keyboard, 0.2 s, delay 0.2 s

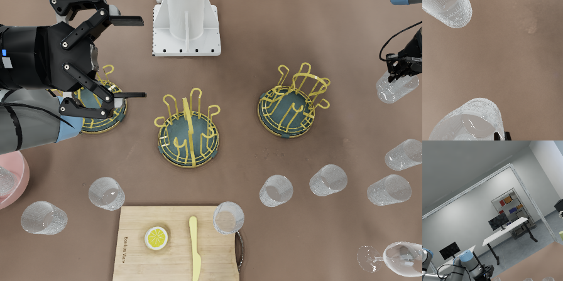R -66 276 235, 100 0 5, 5 52 -85, 88. L 614 657 525, 6 100 -2, -98 6 21, 7. Camera 815, 6 91 41, 100 -7 0

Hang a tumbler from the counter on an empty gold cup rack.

L> a19 f1 s23 k3 e2 j2 x7
